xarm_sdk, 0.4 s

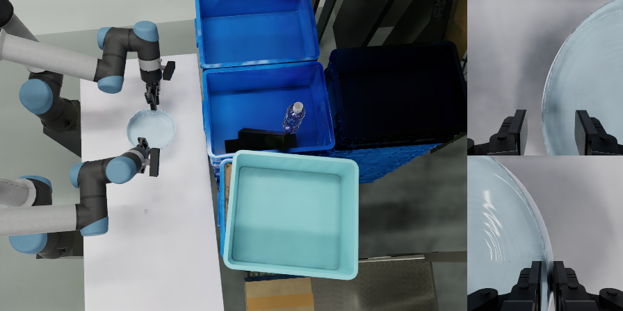R 405 11 97, 8 45 -89, -16 -88 -46, 8. L 439 197 95, -8 -54 -84, -16 -82 54, 32. Camera 692 -389 1435, 2 26 -97, 100 -8 0
right.set_servo_cartesian([405.4, 10.7, 96.6, -152.9, 0.2, -10.4])
right.set_gripper_position(80)
left.set_servo_cartesian([439.4, 196.8, 95.2, 147.0, -1.0, -10.1])
left.set_gripper_position(322)

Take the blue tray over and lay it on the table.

right.set_servo_cartesian([405.4, 10.6, 96.6, -152.9, 0.3, -10.4])
right.set_gripper_position(2)
left.set_servo_cartesian([439.6, 193.3, 85.3, 145.9, -1.2, -10.1])
